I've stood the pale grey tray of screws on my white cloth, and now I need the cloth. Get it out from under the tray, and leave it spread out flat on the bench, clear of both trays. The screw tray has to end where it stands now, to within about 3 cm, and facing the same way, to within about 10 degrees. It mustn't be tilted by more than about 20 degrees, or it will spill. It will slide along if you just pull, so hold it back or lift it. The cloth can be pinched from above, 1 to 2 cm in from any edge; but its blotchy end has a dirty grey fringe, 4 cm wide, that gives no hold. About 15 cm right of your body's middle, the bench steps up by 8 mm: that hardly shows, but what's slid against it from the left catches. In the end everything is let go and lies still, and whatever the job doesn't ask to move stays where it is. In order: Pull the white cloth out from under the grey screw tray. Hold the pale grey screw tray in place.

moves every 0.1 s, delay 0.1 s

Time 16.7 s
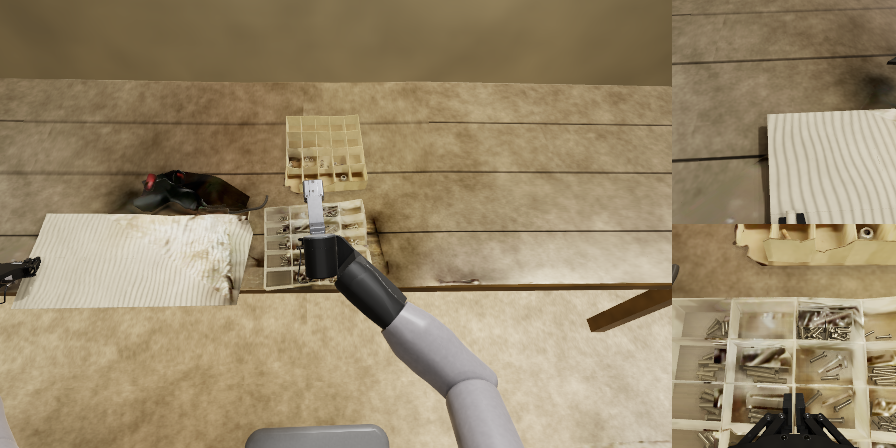C559 R494713362496584554600500508002e556665272 L327715347499571571600500501009e389647250

Le498503495
Le498503495
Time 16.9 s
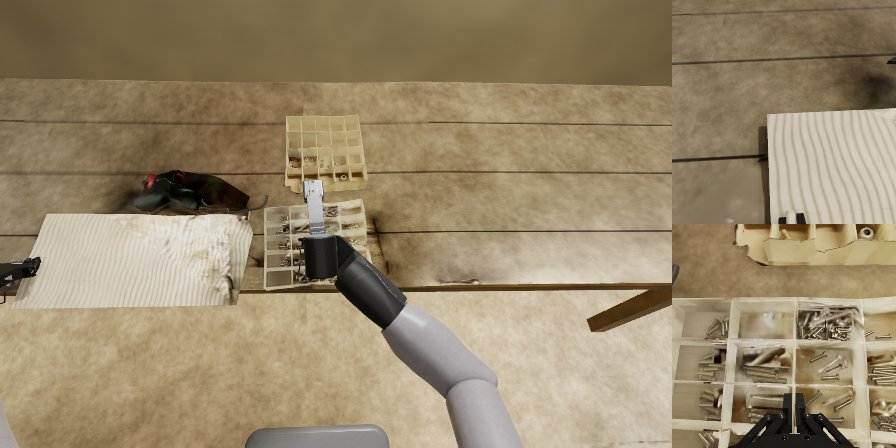C559 R494713362496584554600500508002e556665272 L327715347499571571600500501009e389647250

R500500500500500500517 L500500500500500500514
R500500500500500500517 L500499500500500500514
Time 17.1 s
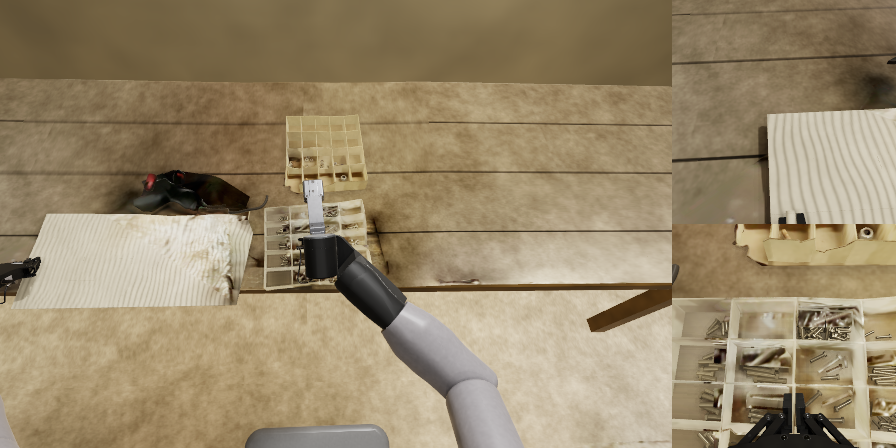C559 R494713363496584555600500508005e556665272 L327715347499571571600500501010e389647250

R500498499500500500513 L500497499500500500511e494505488
R500496499 L500495498e492506484
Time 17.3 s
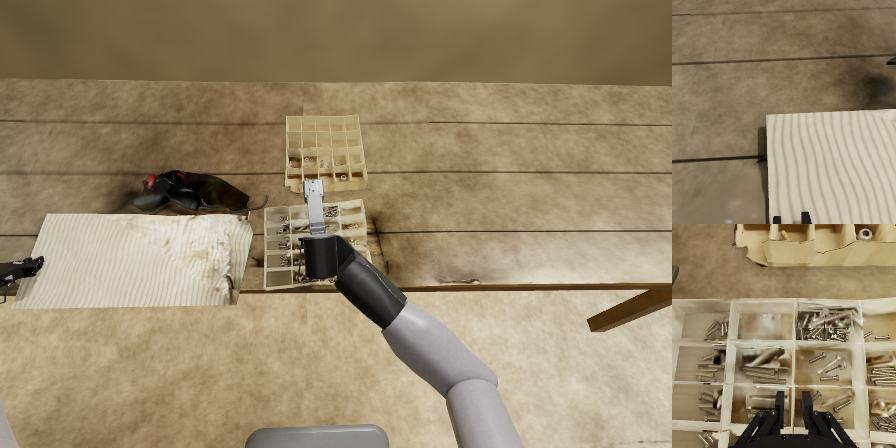C559 R495713363496584555600499508018e556665272 L328714348500570571600499501021e388647248

R499487495501500501500 L500487494
R500479492502500501500e511496502 L501479492501500501500
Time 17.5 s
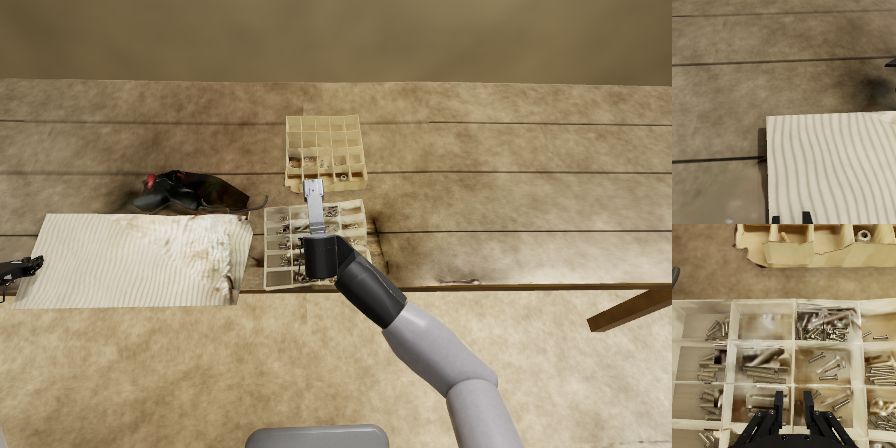C559 R495710362496583555600499508018e557665272 L328712347500570571600499502021e385648243

R499473488506499501527e516499499 L502472486503500501523
R501467486510499499527 L504469482504501501523
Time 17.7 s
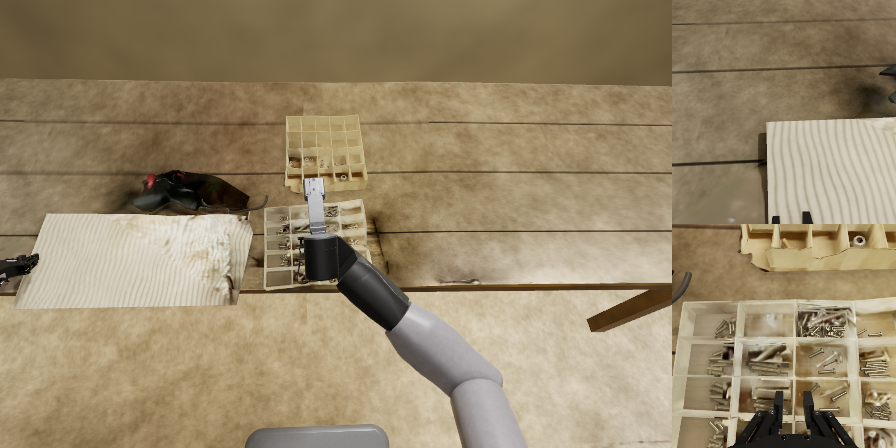C559 R495704360496581559600500507028e559665272 L329706345499568573600498502030e382649235

R499471480510499500540 L504472478504501502540
R498476478510499500529 L505476477504500502529
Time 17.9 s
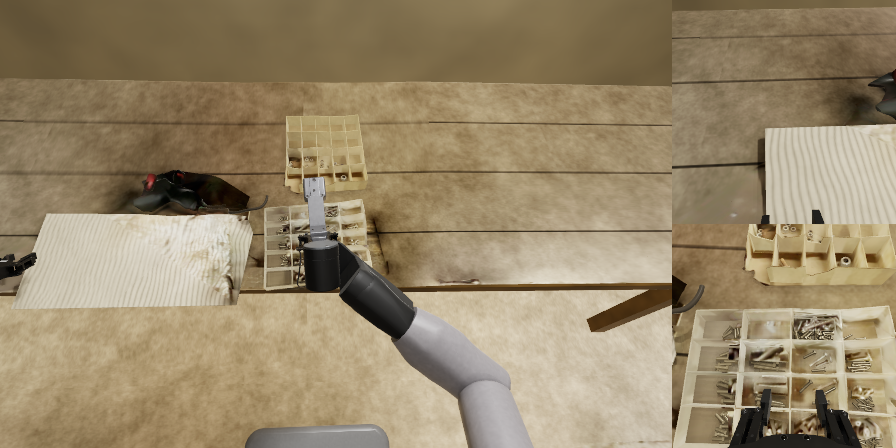C559 R495697357496576565600499507053e563665272 L330699342499565576600499502053e378647226

R499485481508499500517 L505485479502501502516
R502487489507499499500e524474511 L504491483
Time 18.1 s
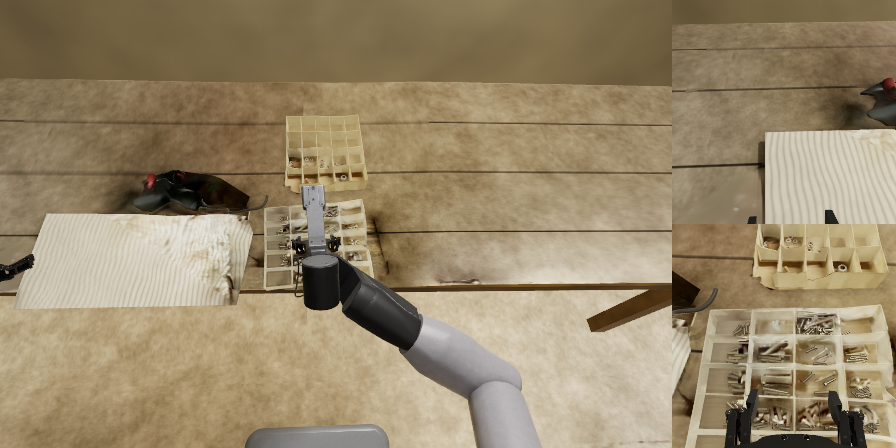C559 R494694352495572569600500508069e568662273 L331695338499563578600499502068e376645219

R502494495504499499500 L501497491
R502497499 L500500497
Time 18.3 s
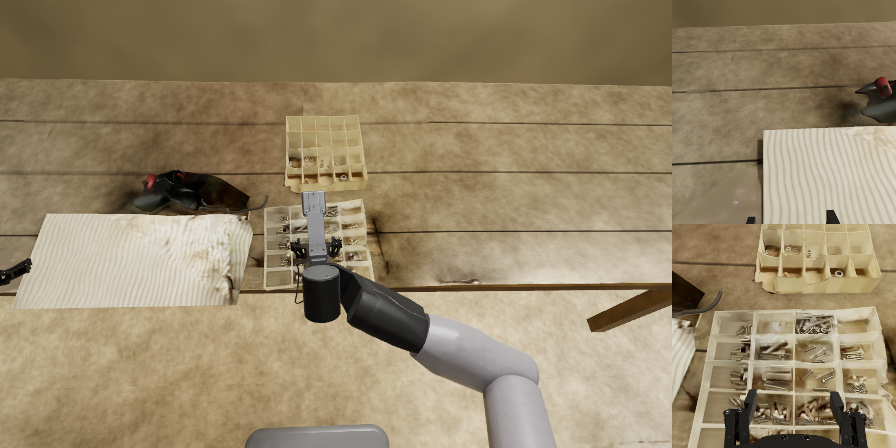C559 R495692351495570572600499508070e571659274 L331694336499563577600500501068e375643216

hold
hold
